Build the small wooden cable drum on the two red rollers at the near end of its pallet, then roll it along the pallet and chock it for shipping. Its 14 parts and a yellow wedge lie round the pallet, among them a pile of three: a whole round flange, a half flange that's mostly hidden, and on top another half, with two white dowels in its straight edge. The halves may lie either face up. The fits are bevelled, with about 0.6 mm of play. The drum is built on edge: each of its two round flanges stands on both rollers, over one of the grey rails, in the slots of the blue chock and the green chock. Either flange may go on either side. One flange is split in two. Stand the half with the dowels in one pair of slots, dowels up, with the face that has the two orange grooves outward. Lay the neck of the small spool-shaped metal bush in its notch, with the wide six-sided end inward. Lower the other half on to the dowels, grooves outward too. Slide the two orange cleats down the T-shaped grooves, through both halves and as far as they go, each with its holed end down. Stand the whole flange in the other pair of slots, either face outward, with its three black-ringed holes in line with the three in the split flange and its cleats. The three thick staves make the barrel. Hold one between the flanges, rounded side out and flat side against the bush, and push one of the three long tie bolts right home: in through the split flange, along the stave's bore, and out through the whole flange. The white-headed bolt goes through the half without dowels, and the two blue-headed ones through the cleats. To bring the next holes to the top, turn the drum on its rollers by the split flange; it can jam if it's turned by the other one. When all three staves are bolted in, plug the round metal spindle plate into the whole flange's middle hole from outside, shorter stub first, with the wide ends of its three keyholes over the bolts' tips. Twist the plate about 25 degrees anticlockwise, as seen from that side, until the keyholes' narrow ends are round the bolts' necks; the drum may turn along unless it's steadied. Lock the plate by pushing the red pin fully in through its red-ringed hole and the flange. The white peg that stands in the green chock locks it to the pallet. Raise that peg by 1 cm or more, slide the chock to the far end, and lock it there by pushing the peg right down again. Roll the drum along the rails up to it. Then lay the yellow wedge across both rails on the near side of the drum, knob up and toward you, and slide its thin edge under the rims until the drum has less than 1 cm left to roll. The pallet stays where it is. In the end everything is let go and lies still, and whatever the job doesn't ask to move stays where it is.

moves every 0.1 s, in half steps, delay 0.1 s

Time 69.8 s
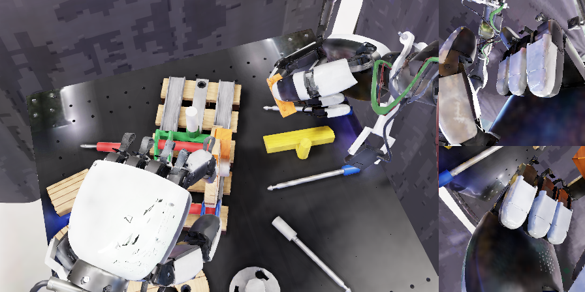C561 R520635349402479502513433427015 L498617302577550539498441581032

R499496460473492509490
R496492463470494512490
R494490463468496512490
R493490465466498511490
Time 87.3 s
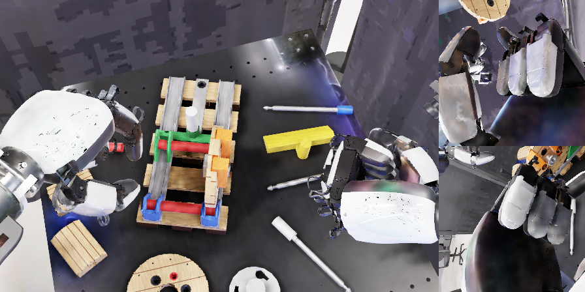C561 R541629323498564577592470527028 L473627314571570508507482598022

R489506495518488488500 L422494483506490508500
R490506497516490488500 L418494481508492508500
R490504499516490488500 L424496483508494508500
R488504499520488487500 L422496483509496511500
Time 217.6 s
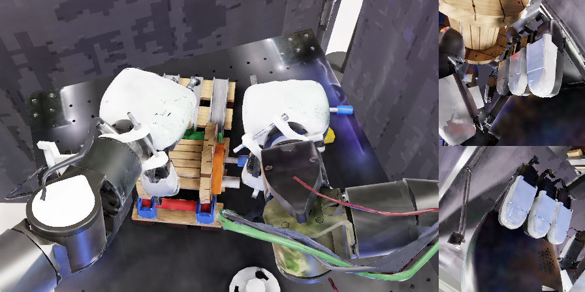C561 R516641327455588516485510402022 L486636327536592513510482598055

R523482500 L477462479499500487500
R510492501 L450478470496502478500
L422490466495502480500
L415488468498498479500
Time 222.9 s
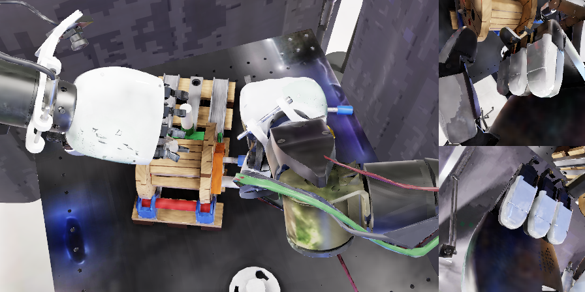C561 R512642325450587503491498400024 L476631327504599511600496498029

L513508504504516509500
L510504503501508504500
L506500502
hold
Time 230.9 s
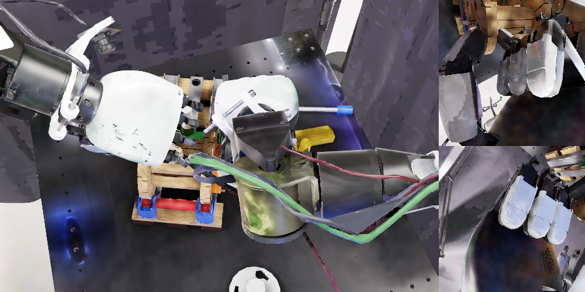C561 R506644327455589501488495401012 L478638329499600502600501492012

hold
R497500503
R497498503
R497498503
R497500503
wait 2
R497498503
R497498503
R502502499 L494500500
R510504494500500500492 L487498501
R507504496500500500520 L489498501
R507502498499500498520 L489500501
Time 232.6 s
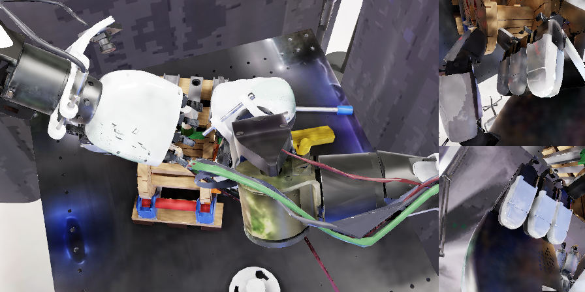C561 R505644326452588501489495401021 L478638329499600502600501491012

R513502499499502498505 L489500501
R508502500499502498505 L489500501
R516492500501502498505 L491500502
R521484500 L492500500
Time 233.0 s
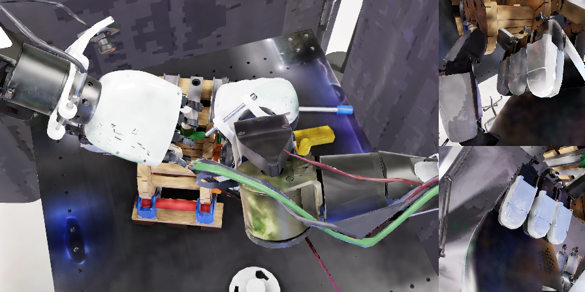C561 R507644326454589501489495401022 L478638329500600502600500491012

R521482500 L492500500
R514488502 L492500500
R513490499 L494500500
R513490497 L494500500
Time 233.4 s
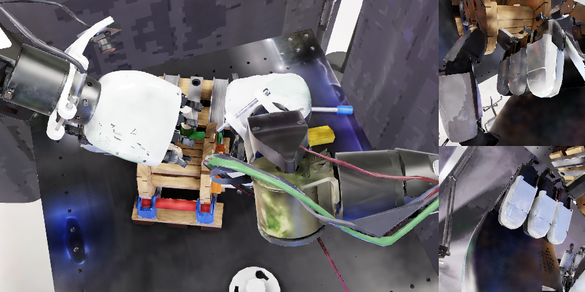C561 R510642326454589501488495401022 L478638329500600502600500491012

R513490499 L494500500
R515490500 L496500501
R515490500
R511492499
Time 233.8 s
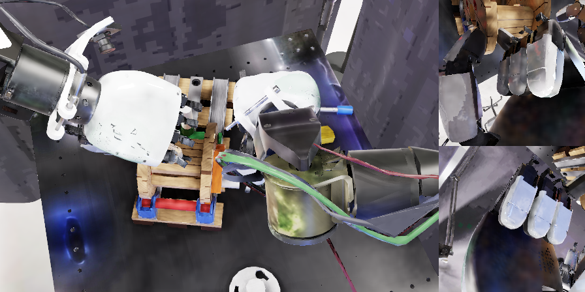C561 R512640325454589501488495401022 L478638329500600502600500491012

R506496500
hold
hold
hold
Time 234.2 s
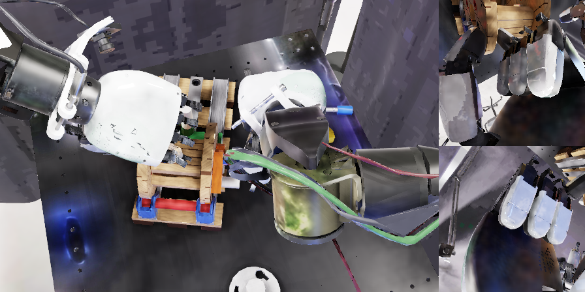C561 R513640325454589501488495401022 L478638329500600502600500491012

hold
L498500499499500502523
L498500499499500502523
L500500500500500500517
L501504498500500500511
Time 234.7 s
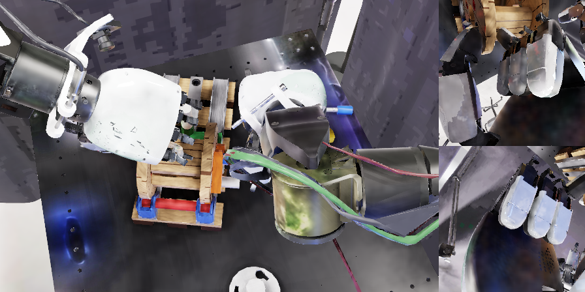C561 R513640325454589501488495401022 L478637329500600502600500491021

L499504498498500499508
L499504498498500501506
L500502500500500500506
L502500501500500500505
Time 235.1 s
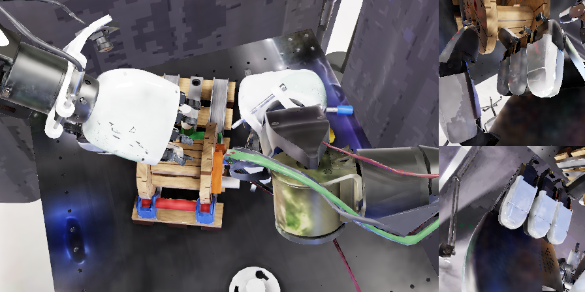C561 R513640325454589501488495401022 L478638329500600502600500492025

L500500500500500500505
L502472501
L502442499
L495450495498488491500
L480476488496472484500
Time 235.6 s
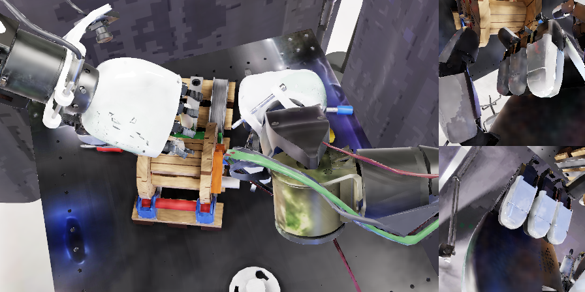C561 R513640325454589501488495401022 L479630329502600501600498493025

L464498482492464483500
L457498482492462483500
L460494481492462483500
L464494480492462483500
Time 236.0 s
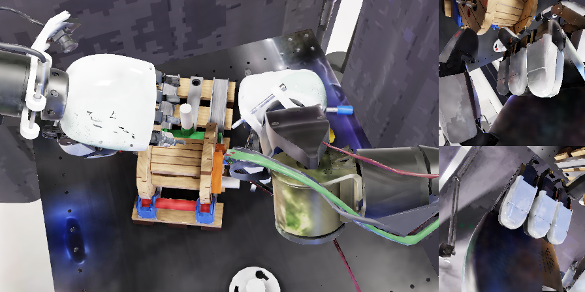C561 R513640325454589501488495401022 L474630325514599496598487518025

L464494480492464483500
L462494479492464483500
L462496479492462483500
L462496479492462483500
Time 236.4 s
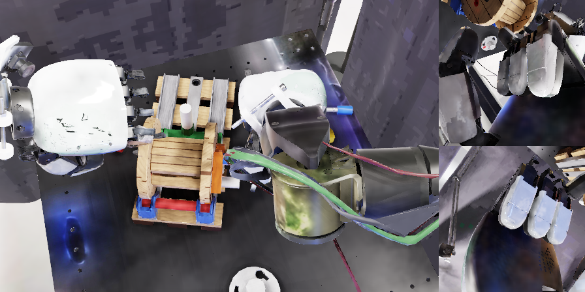C561 R513640325454589501488495401022 L469629322526596495589478541025

L462494479492462483500
L464494480492462483500
L465494478492462483500
L465494478492464483500
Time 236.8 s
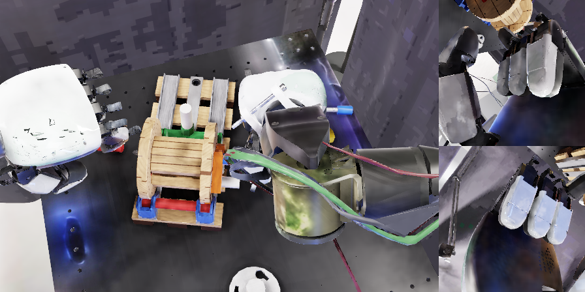C561 R513640325454589501488495401022 L464628318538592498573472562025

L465494478490464483500
L464494480490462483500
L465494478490462483500
L467494478490462483500
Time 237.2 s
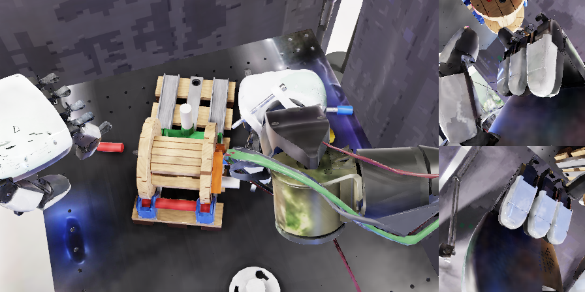C561 R513640325454589501488495401022 L458627315549587503552468579025

L467494478490462483500
L467494476490464483500
L478496483494478490500
L481496486494480490500
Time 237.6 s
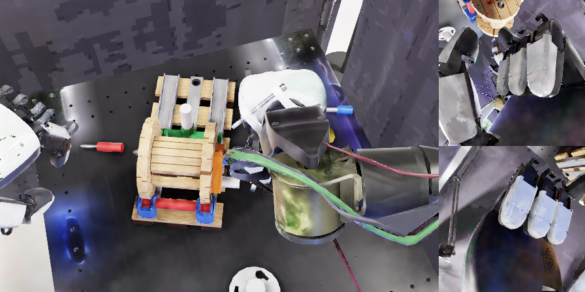C561 R513640325454589501488495401022 L453627311556583509531469590025

L483496487495478488500
L485498486493478488500
L486498490494484492500
L488496490495486495500
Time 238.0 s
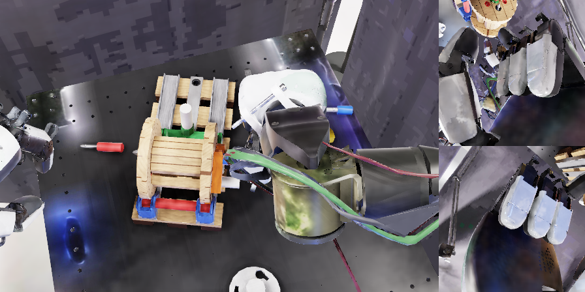C561 R513640325454589501488495401022 L450626310560579514518470594025

L488498490497486495500
L486498490496484493500
L484498489494482490500
L490496491496488493500
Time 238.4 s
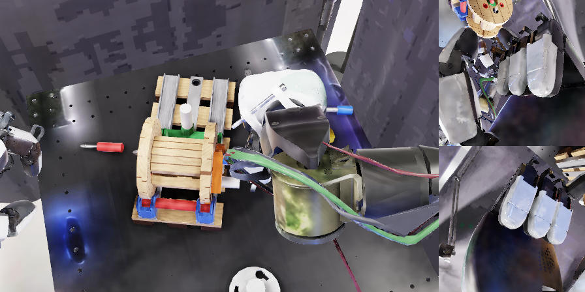C561 R513640325454589501488495401022 L448626308561577518507472596025

L495498495497494495500
hold
hold
hold
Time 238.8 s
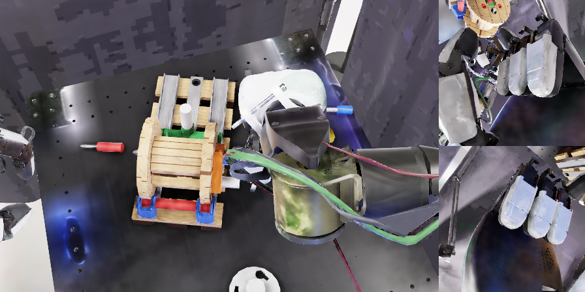C561 R513640325454589501488495401022 L448626308562576519505473596025

hold
R498500501507492512476
R498500501514484523476
R503498503520480526485
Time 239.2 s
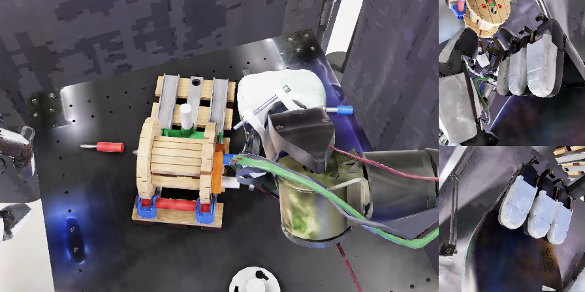C561 R511639325446584502494499400002 L448626308562576519504473596025

R511498507520480524500
R508496510518476524500
R508496510516474523500
R507496512515472521500
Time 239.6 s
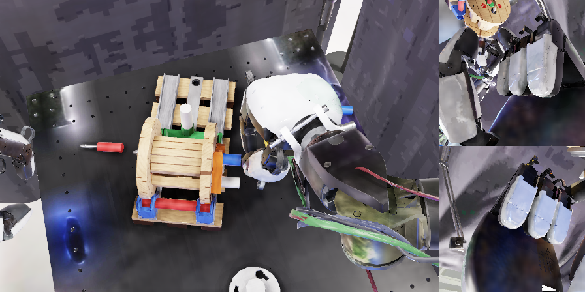C561 R510638326430572502508510401000 L448626308562576519504473596025

R508498515516470517500
R506498516513468512500
R503500518512464510500
R500498521509462505500
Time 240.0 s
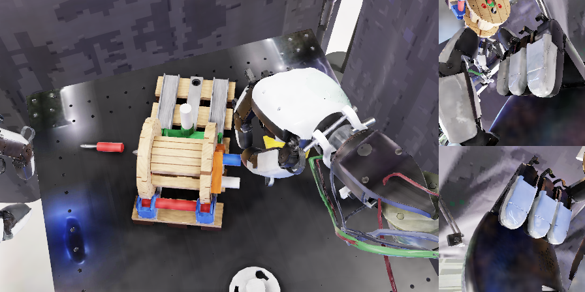C561 R508637327421561490527520406000 L448626308562576519504473596025

R502502521507462498500
R496500522502462494500
R490498522500460492500
R487496525496464484500
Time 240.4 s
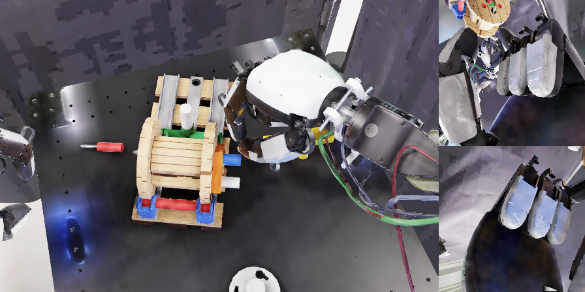C561 R507636330426560470550519416000 L448626308562576519504473596025

R487504525497466474500
R482502520487474472500
R483502508491488479500
R487504511497492472500
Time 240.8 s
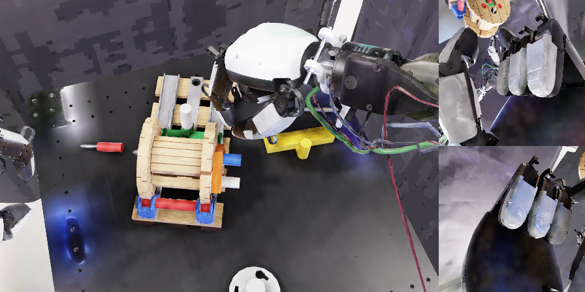C561 R505635335440566454564505423000 L448626308562576519504473596025

R488508513500496463500
R484504519499500458500
R483502516499508458500
R482502512499514460500
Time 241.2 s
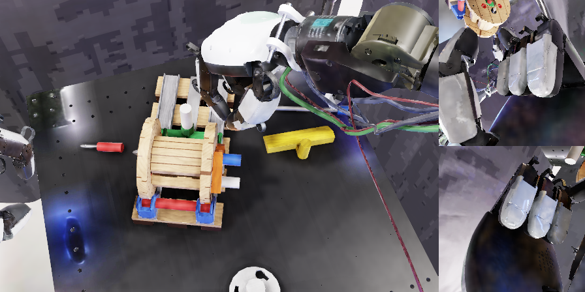C561 R503636337456576452561486422000 L448626308562576519504473596025

R483502510504516464500
R483500508507520467500
R486500505511522468500
R486500505512524470500
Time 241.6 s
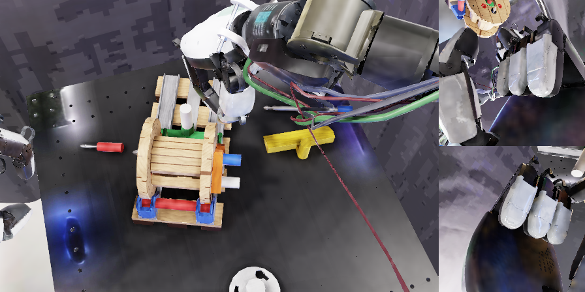C561 R502636339467586460544476413000 L448626308562576519504473596025

R487502503516524473500
R491504504517526476500
R491504502520526479500
R491502502524528482500
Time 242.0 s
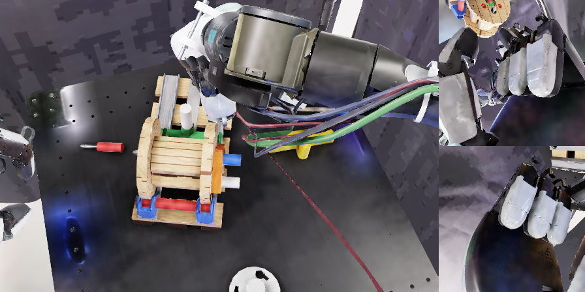C561 R500636340474593475523481404000 L448626308562576519504473596025

R492508500523524486500
R492512498522520489500
R495516496512510493500
R497516497505502495500
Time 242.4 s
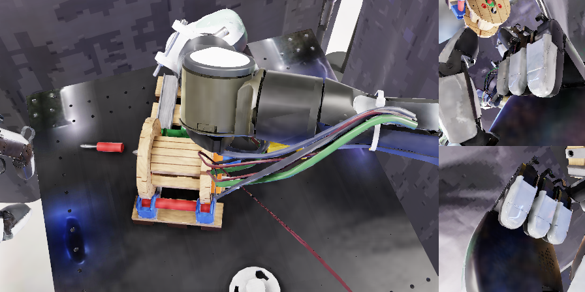C561 R499638341478597491507492401000 L448626308562576519504473596025

R496516499
R499514502
R500510500
R499506498
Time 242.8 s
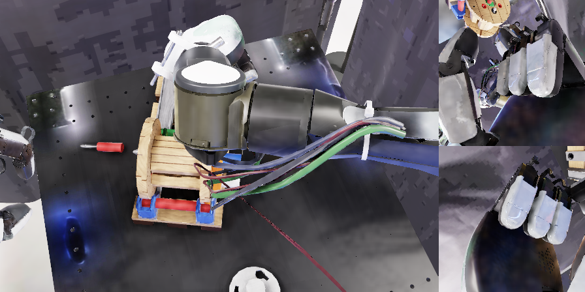C561 R499639341478597493507494400000 L448626308562576519504473596025

R499506496
R499506496
R499506498
R499504496
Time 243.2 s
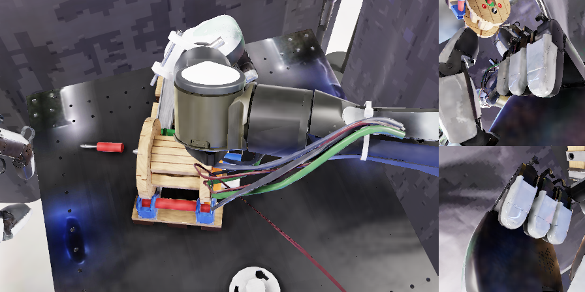C561 R499639341478597493507494400000 L448626308562576519504473596025

R499504496
R501504498
R499504498
R501504498
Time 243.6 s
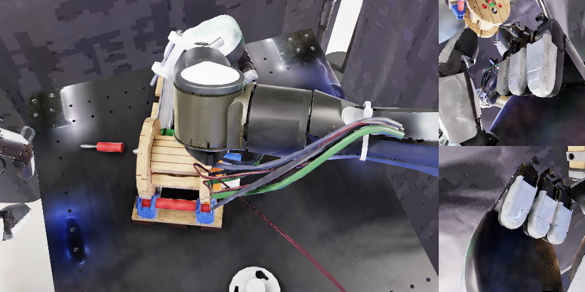C561 R499639341479597493507494400000 L448626308562576519504473596025

hold
hold
hold
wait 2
R500494484
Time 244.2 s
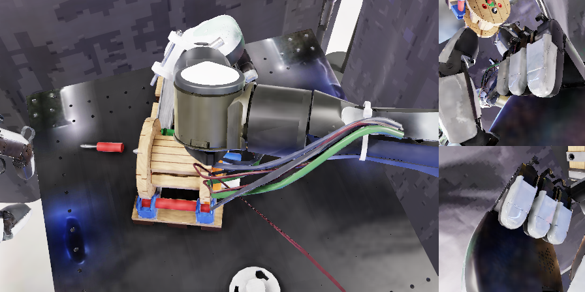C561 R499639341479597493507494400000 L448626308562576519504473596025

R502486469502500499500
R499482458504500499500
R496484453504500499500
R495490451504498499500
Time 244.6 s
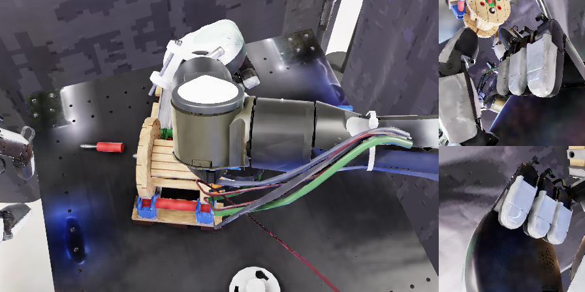C561 R499636336479598497506498400000 L448626308562576519504473596025

R494496448
R492502448502498499500
R494506448502498499500
R495512449502498499500
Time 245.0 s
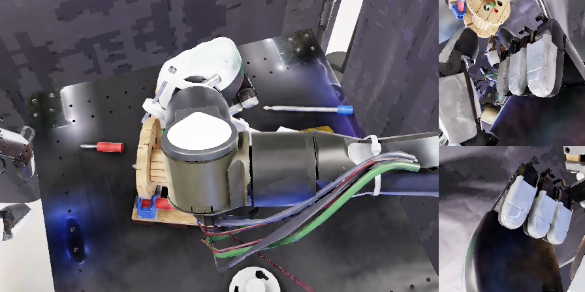C561 R498635328479598501507502400000 L448626308562576519504473596025

R497514451502498499500
R496518455502498499500
R495524457503498497500
R498522468
